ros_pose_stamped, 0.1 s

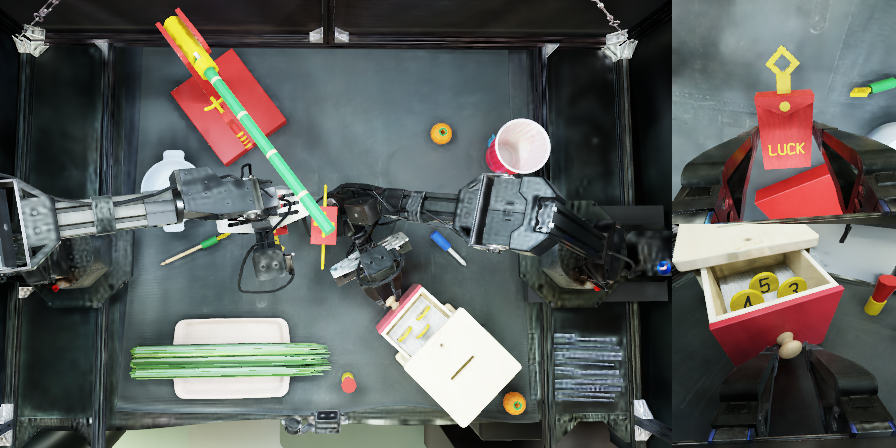R -85 -117 51, -83 -44 -35, -47 89 0, 22. L 68 104 83, -8 -2 -100, -20 98 0, 49. Camera -6 4 1005, 6 -2 -100, 0 -100 2
right_pose: {position: {x: -0.0854, y: -0.1171, z: 0.0507}, orientation: {x: 0.197, y: -0.797, z: 0.136, w: 0.554}}
right_gripper: {position: 0.0218}
left_pose: {position: {x: 0.0679, y: 0.1041, z: 0.0833}, orientation: {x: 0.101, y: -0.994, z: 0.004, w: 0.039}}
left_gripper: {position: 0.0493}

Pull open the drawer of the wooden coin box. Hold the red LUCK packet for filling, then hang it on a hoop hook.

right_pose: {position: {x: -0.0700, y: -0.1066, z: 0.0497}, orientation: {x: 0.188, y: -0.805, z: 0.126, w: 0.549}}
right_gripper: {position: 0.0000}
left_gripper: {position: 0.0056}
